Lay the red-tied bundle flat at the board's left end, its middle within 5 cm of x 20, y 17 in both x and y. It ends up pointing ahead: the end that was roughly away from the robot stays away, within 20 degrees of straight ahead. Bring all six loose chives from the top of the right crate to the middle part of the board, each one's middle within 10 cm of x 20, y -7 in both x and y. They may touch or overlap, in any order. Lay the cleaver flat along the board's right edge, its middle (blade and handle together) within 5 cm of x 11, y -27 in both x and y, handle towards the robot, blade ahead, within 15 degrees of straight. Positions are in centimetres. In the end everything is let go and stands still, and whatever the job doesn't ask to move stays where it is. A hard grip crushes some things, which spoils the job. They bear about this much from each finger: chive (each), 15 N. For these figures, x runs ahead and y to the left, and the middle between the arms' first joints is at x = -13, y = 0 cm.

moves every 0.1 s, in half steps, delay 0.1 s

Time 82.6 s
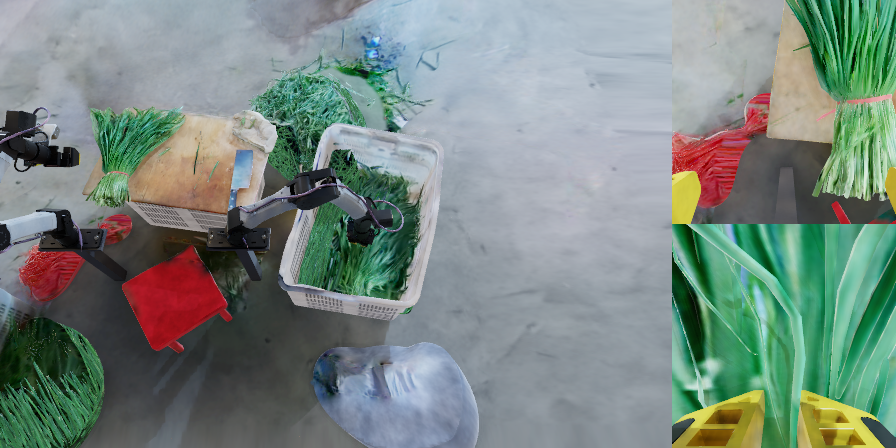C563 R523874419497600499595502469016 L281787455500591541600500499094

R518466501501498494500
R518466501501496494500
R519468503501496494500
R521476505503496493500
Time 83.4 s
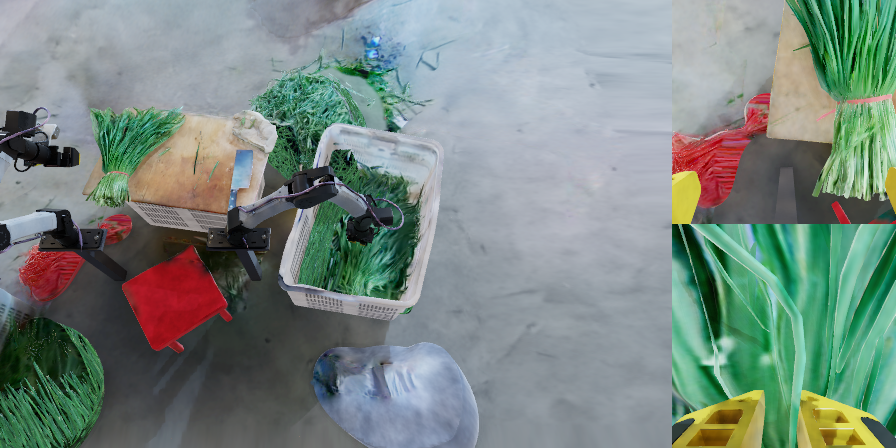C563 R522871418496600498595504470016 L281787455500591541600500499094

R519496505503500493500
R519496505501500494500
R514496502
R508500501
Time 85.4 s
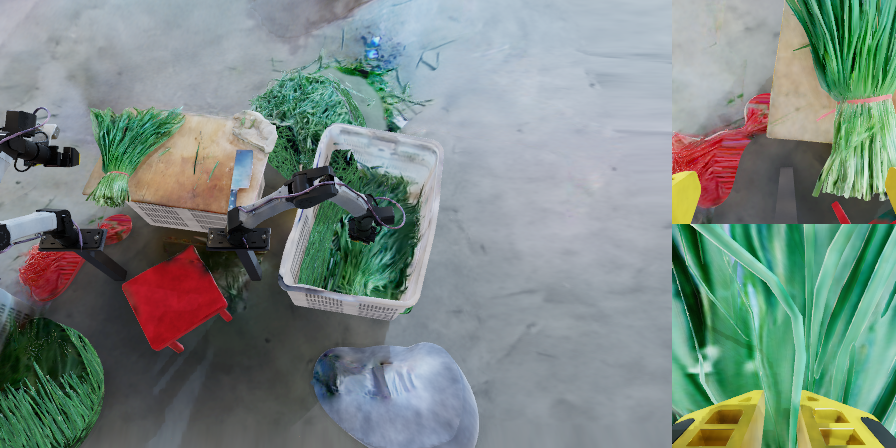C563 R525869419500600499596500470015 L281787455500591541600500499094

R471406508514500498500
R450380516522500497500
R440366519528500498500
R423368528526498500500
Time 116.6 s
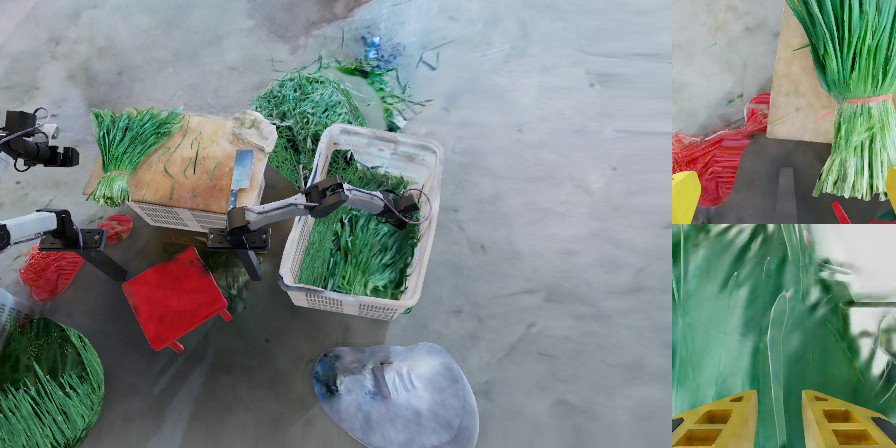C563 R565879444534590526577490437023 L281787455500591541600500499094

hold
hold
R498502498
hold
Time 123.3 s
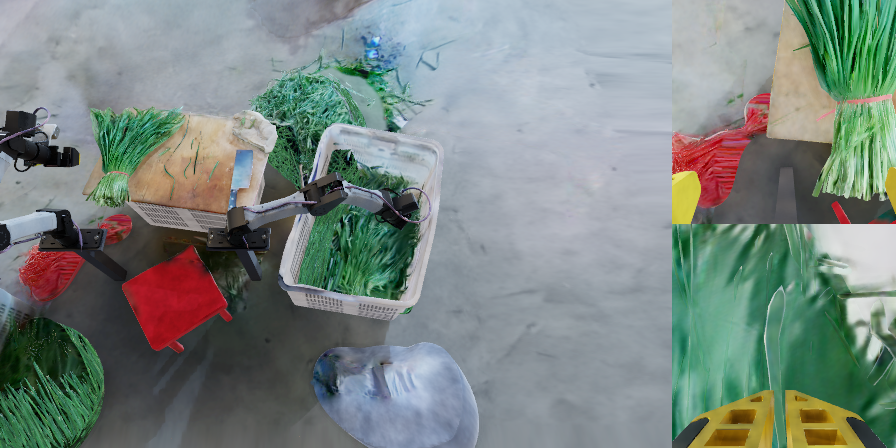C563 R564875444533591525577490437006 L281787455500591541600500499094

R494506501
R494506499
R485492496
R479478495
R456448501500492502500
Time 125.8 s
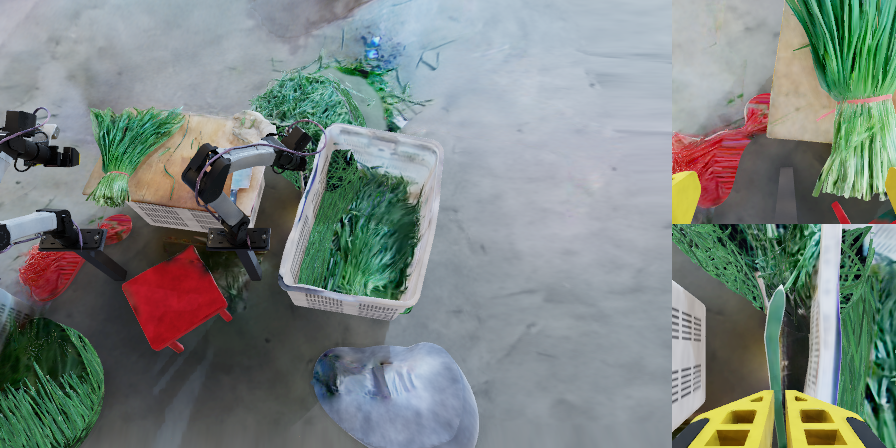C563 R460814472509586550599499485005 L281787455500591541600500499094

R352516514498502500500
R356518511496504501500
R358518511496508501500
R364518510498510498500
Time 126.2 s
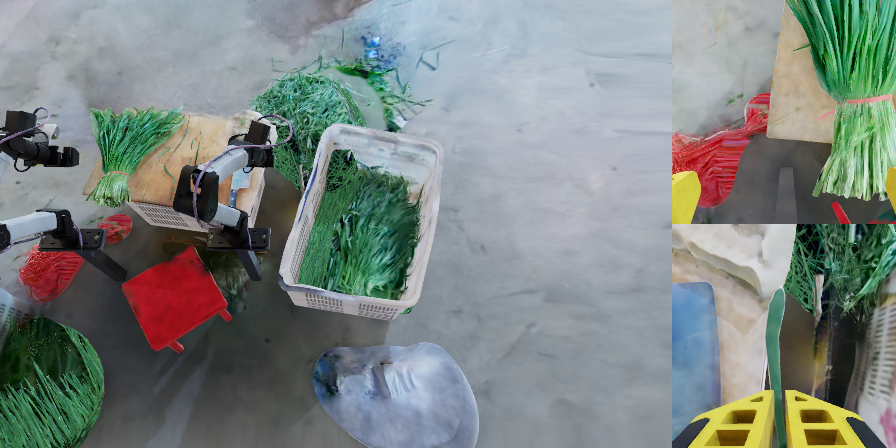C563 R432814475502586551600501495005 L281787455500591541600500499094

R366520510500514498500
R368520512501516496500
R371518515501516496500
R372516521503516493500
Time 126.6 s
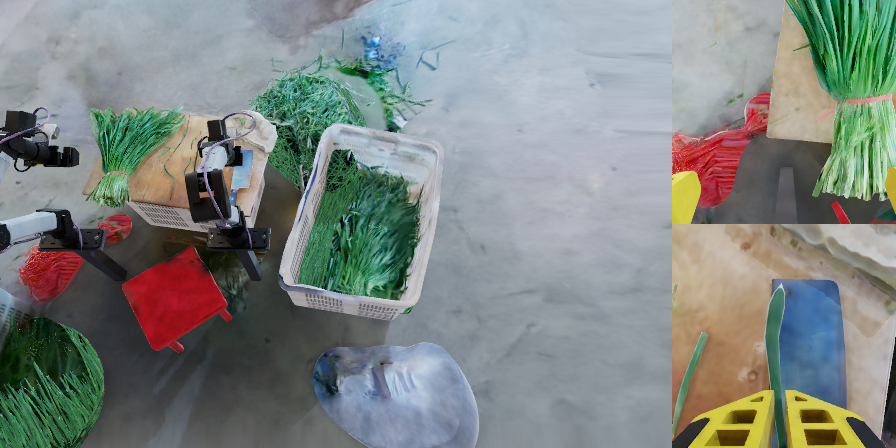C563 R404817475498588548600502502005 L281787455500591541600500499094

R370502534507516495500
R365496541514514496500
R363496541514514496500
R374510535512512496500
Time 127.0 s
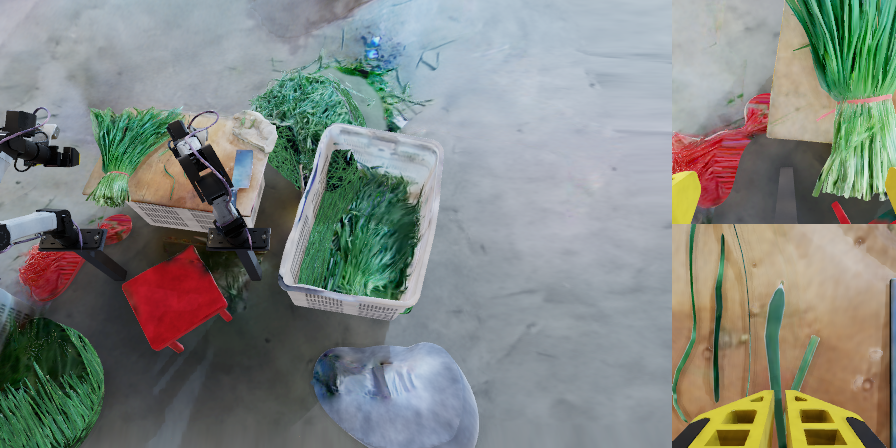C563 R382818478497588547600501504005 L281787455500591541600500499094

R383522530512510496500
R418542522509510495500
R442554519509510493500
R468556517509510493500
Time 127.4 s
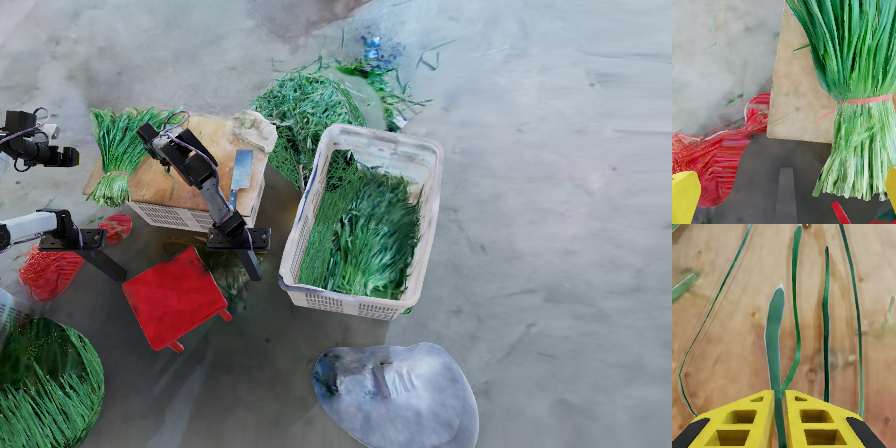C563 R361823480497587548600502503005 L281787455500591541600500499094

R480552517509508495500
R488532516509506495500
R496518515509506495500
R501510510509504493500
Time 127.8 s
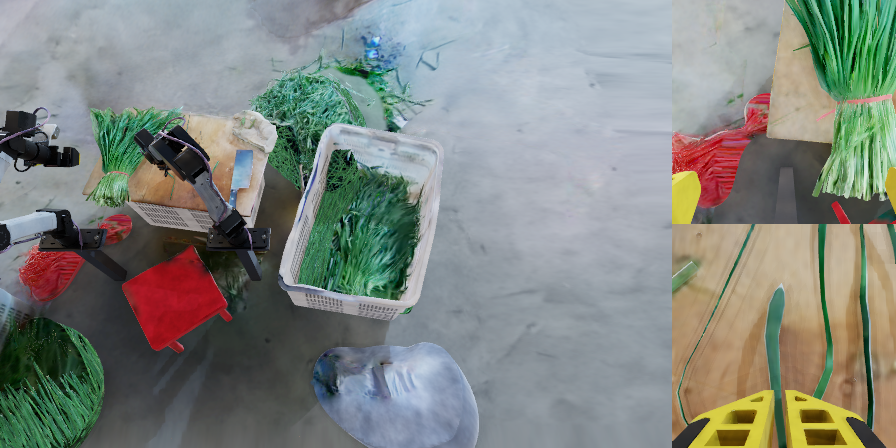C563 R358829481497587549600502501005 L281787455500591541600500499094

R503508510509504493500
R503508508507502491500
R505510507507502491500
R505510505505502491500
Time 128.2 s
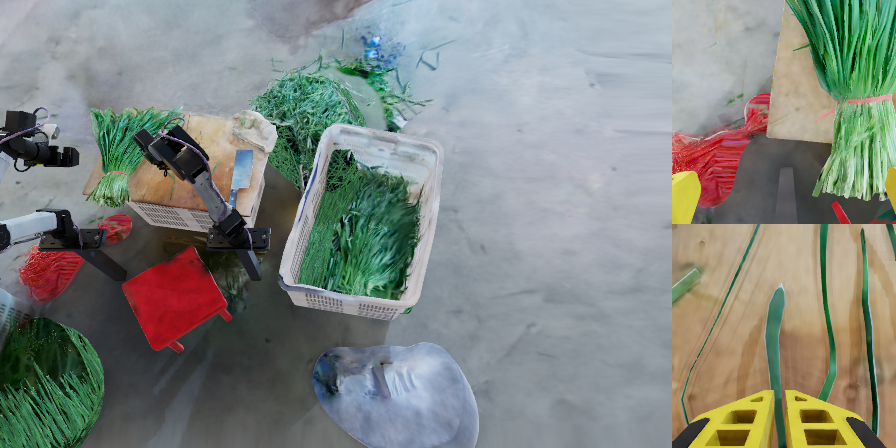C563 R358829482499586550600502500005 L281787455500591541600500499094

R505506505505502495500
R503500504
hold
hold
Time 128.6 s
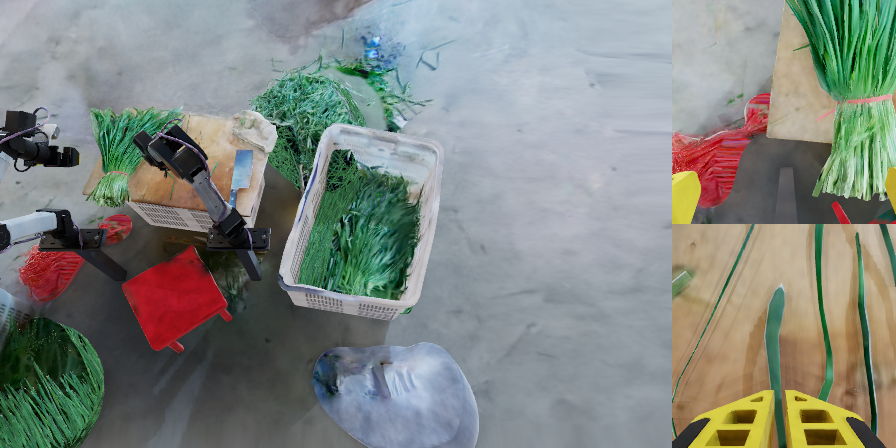C563 R358829483501585553600499499005 L281787455500591541600500499094

hold
R501502496
R501502496
R501502496
R502502498
R502502498
R502502498
hold
R502502498
hold
R502500498498498498518
R502500498498498500518
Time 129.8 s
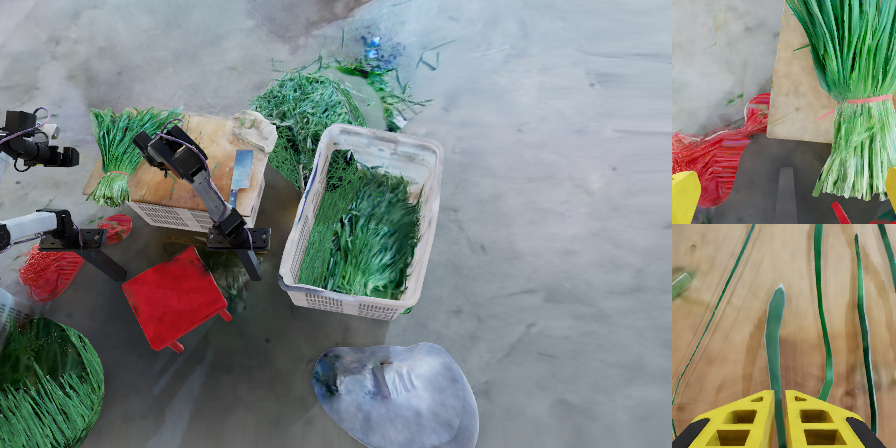C563 R359829483501585553600499499009 L281787455500591541600500499094

R504476497498500500511
R506452497
R533422493494500501500
R555396492492500503500
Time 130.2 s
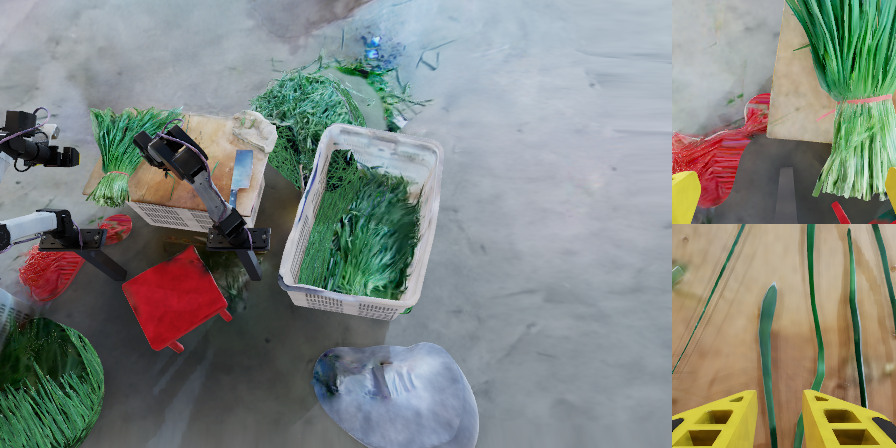C563 R360827481502586551600498500023 L281787455500591541600500499094

R596414482486500504500
R631448470480500501500
R653488453473498498500
R659512438467494495500
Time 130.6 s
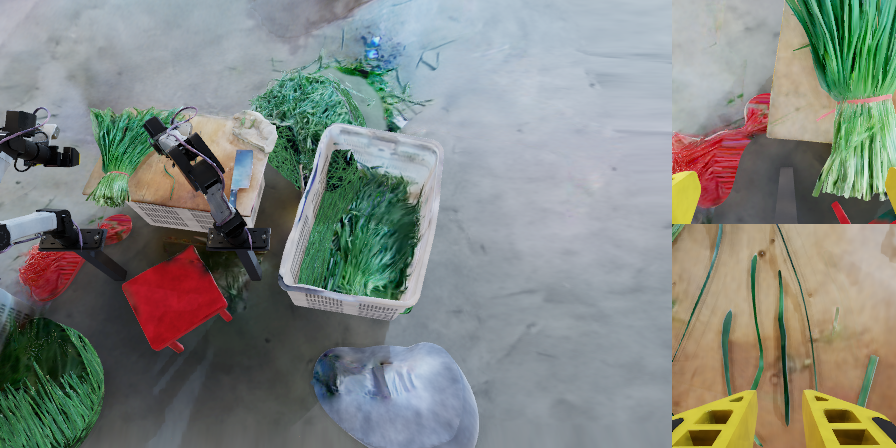C563 R379814480501588548600502494023 L281787455500591541600500499094

R651514439465492497500
R643506444468490501500
R639504445468488503500
R637506441468484503500
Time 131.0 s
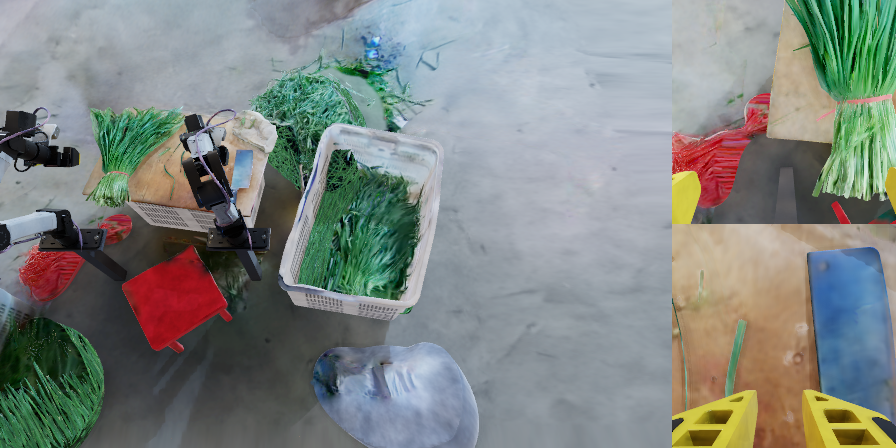C563 R406815473504594535599500487023 L281787455500591541600500499094

R634506437468482503500
R632506438468480505500
R631504440469480507500
R629500446471478508500
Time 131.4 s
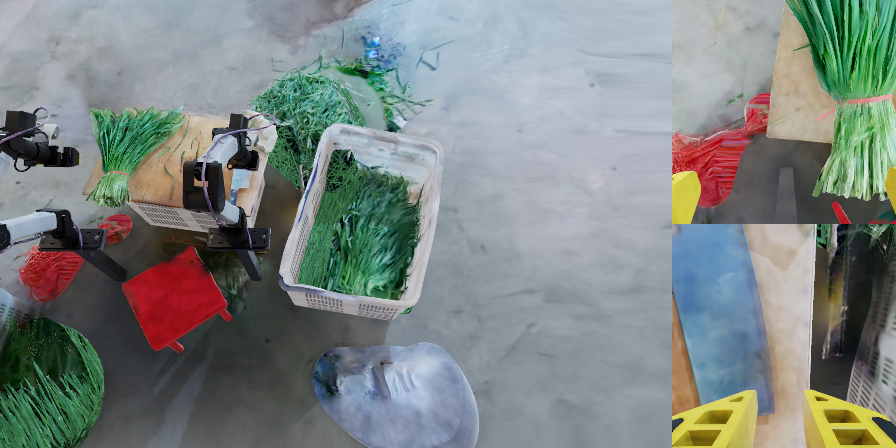C563 R433817465506598521599498483023 L281787455500591541600500499094

R629498456475478510500
R629498458477478509500
R629504456479480509500
R631508456481482509500
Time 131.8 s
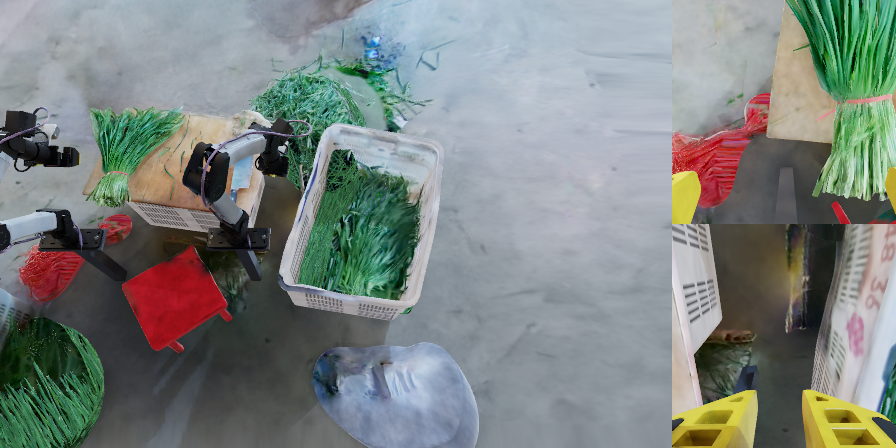C563 R457818458503600507599498483023 L281787455500591541600500499094

R633516454485484508500
R634524452487486506500
R632534448489490506500
R632542448493492505500
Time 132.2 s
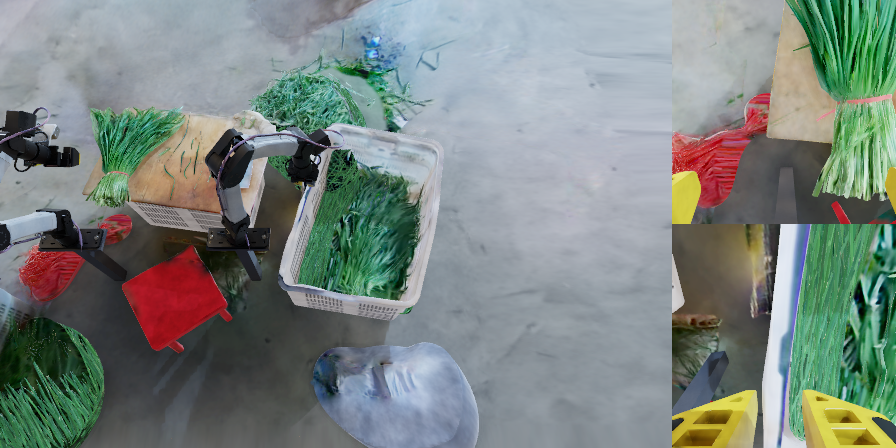C563 R478822451501600501599499483023 L281787455500591541600500499094

R632552450496494503500
R632560452500494502500
R622568453502494500500
R617576454502496500500
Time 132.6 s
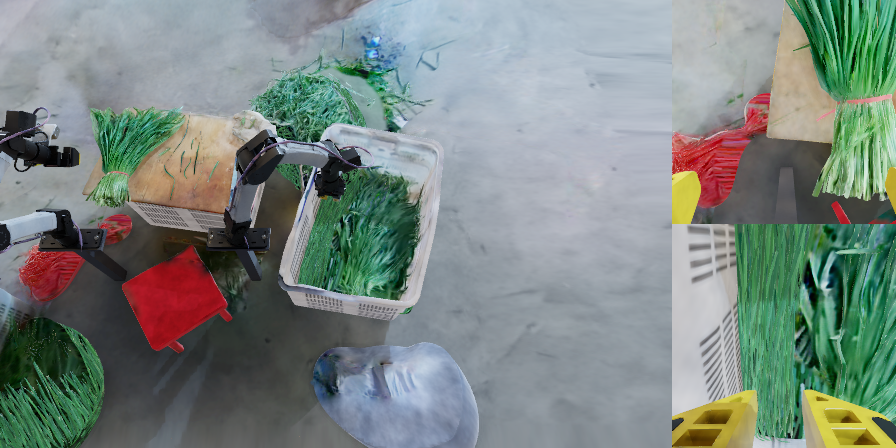C563 R502833441500600497598500480023 L281787455500591541600500499094

R595590459
R581600464502494502500
R555610474502492502500
R538614484502494502500
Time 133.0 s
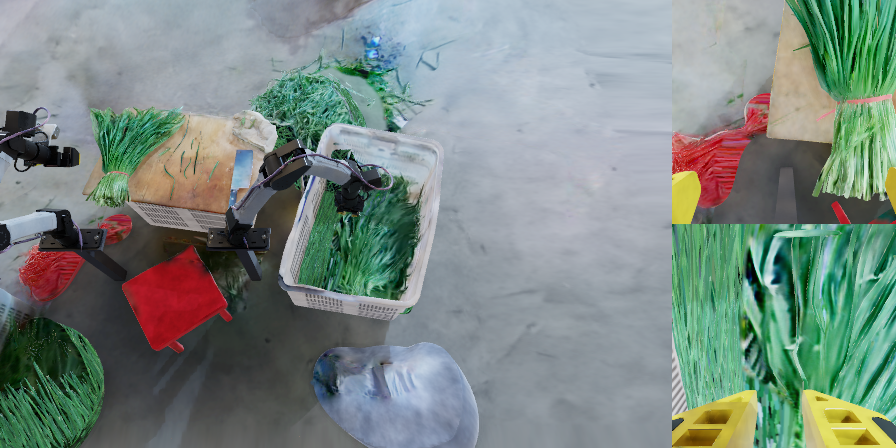C563 R515849434499600497598500480023 L281787455500591541600500499094

R521596495504494499500
R516578502504494497500
R514542502504496497500
R510522500
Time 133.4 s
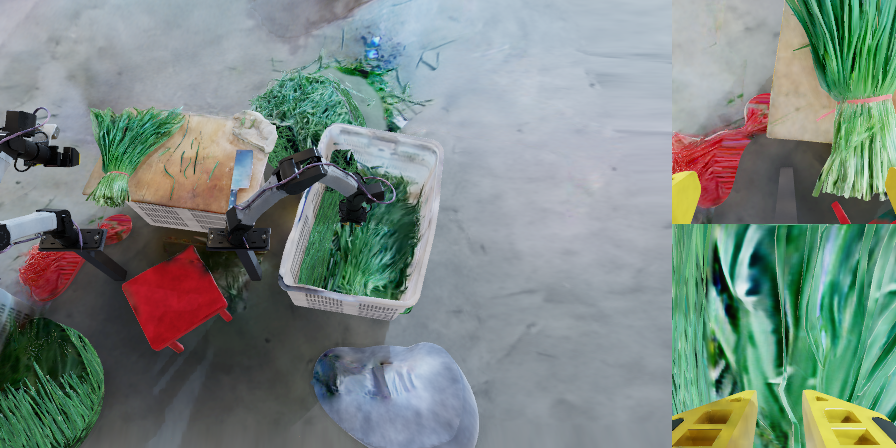C563 R517862433499600497598500481023 L281787455500591541600500499094

R502512498
R497512496
R495512497
R493512497503498506500
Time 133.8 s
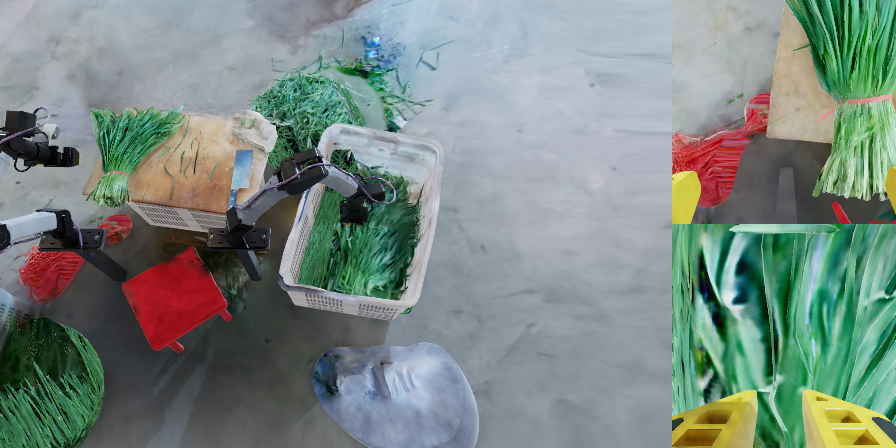C563 R518863433502600497598498482023 L281787455500591541600500499094

R493510497
R496504499
hold
R499498504
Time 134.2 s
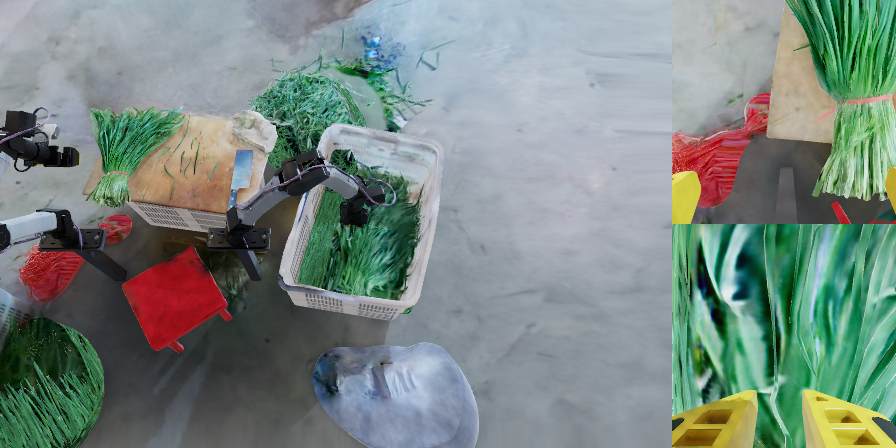C563 R518864432500600498598499482023 L281787455500591541600500499094

R494500503
R494500501
R494502499
R494502499
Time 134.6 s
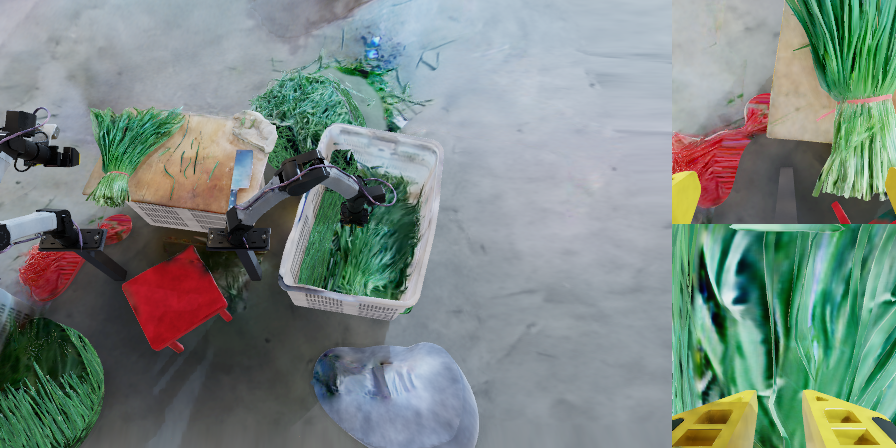C563 R518864433500600499598500483023 L281787455500591541600500499094

R496502499
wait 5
R497518496
R497534492
R499546492498502500500
R501546492
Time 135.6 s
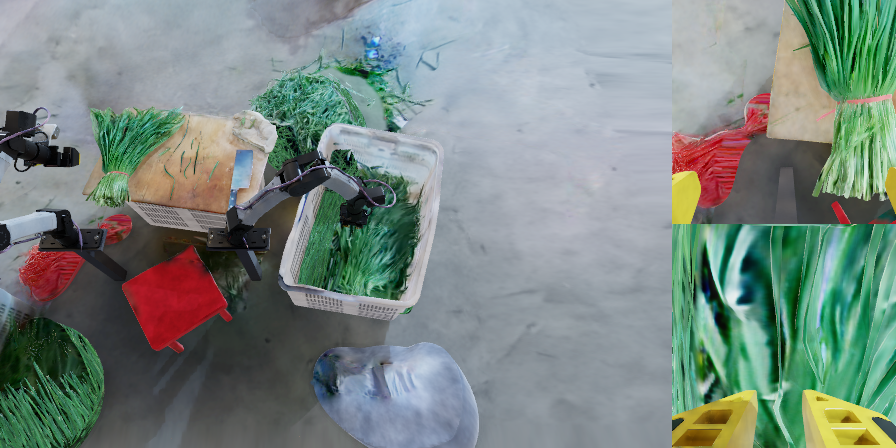C563 R516868432497600498598502482023 L281787455500591541600500499094

R508532497
R512522498501502494500
R514518500501502492500
R512516500501502494500
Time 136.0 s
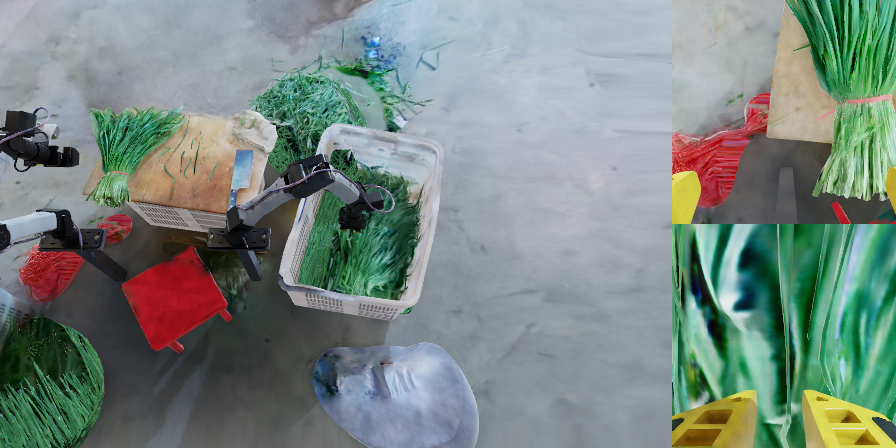C563 R516872432497600498598503482023 L281787455500591541600500499094

R510516500
R508514499
R510512500
R512510500
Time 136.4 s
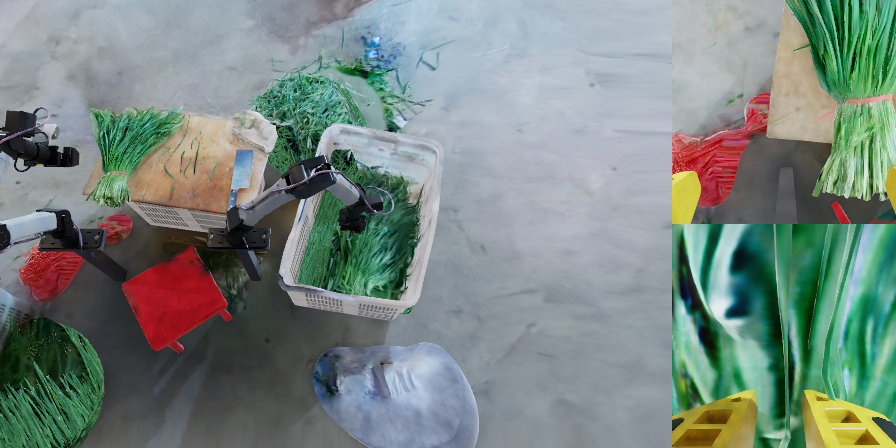C563 R515875432497600498598503482023 L281787455500591541600500499094

R512512500501500494500
R510514500501500494500
R510512500501500494500
R510512500501500494500
R510512500501500494500
R510510500501500494500
R510510500
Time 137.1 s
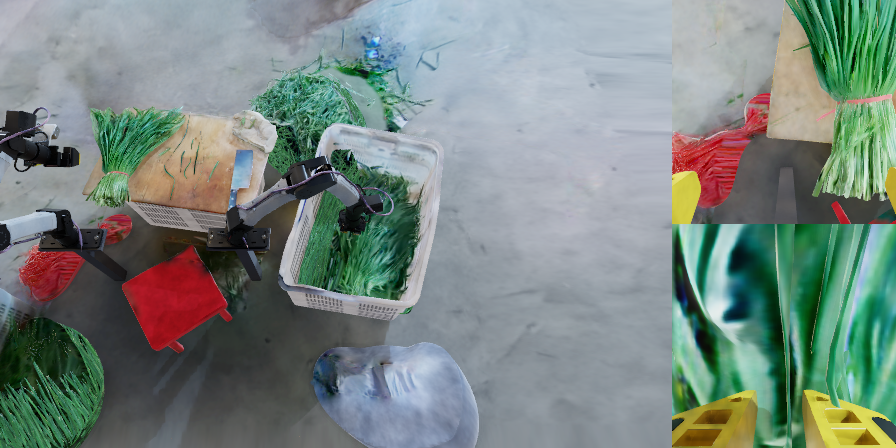C563 R515876431497600498598503482023 L281787455500591541600500499094

R508510501
R506510501
R508510501
R508510501499500496484
R508508501499500496484
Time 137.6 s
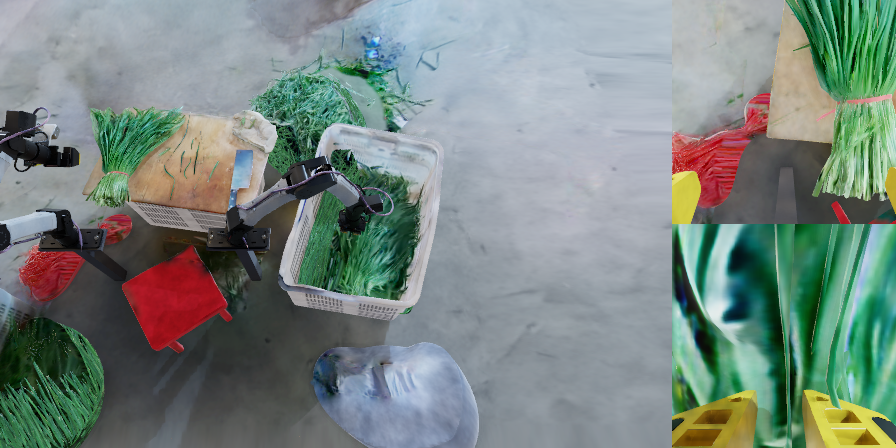C563 R516876431498600498598502482016 L281787455500591541600500499094

R504510501499500496492
R500510500
R498510500
R498510500
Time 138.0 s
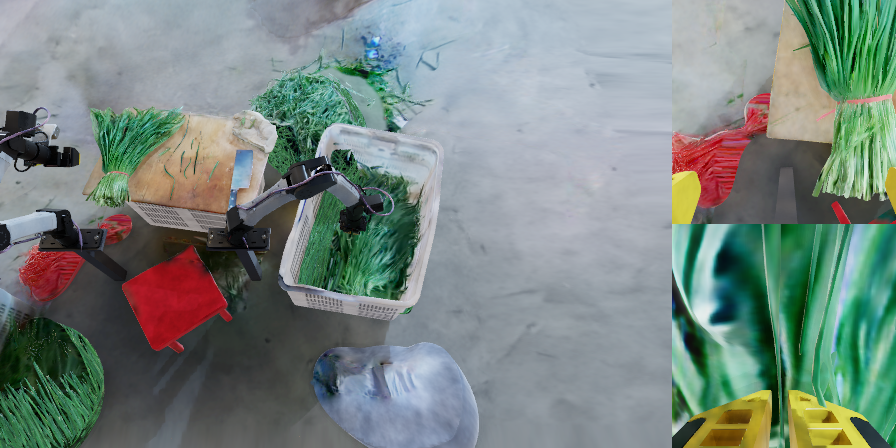C563 R517876431499600498598501482008 L281787455500591541600500499094

R496510501
R496510501
R498508500
R496510501
R496510501
R496510501
R496510501
R496510501
R498496498
R498482498
R498472500
R502462500
R502462500
R500464500
R500464500
R500464500
R502464500
R500464500
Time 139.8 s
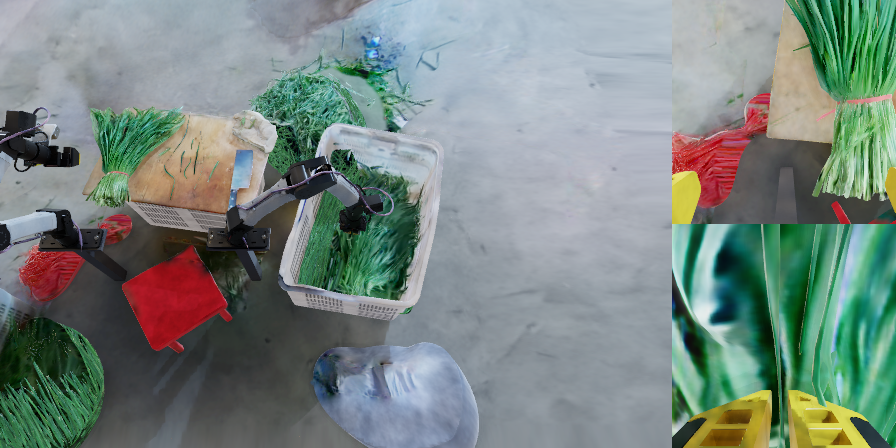C563 R516876431499600498598501482008 L281787455500591541600500499094

R502466500
R508470501
R509482503
R504494501
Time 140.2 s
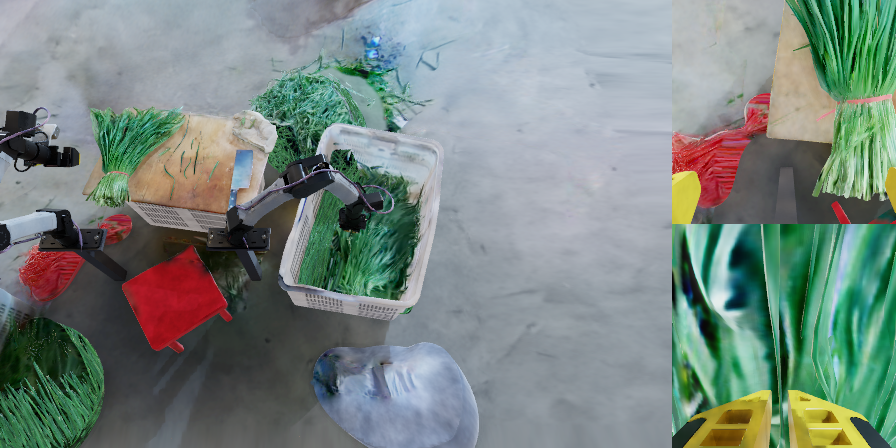C563 R517871431499600498598500482008 L281787455500591541600500499094

hold
hold
R504502499
R504502499
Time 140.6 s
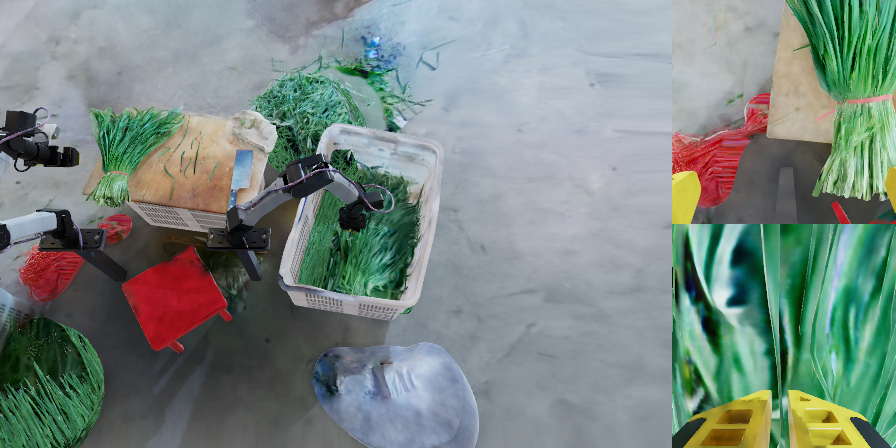C563 R516871431499600498598501482008 L281787455500591541600500499094

R504502499
R504502501
R504502501
R504502501
hold
R500504500
R500504500
R500504500
R498504500
R498504500
R498504500
R496488499
R494470501502500502500
R484432504508500501500
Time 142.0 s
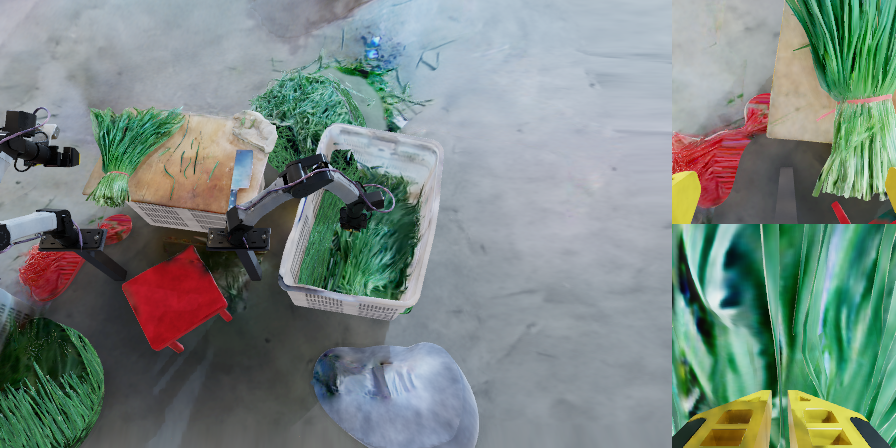C563 R517871431500600498598500482008 L281787455500591541600500499094

R475396510514500498500
R464354519521500495500
R460334528527500494500
R442338543526498498500
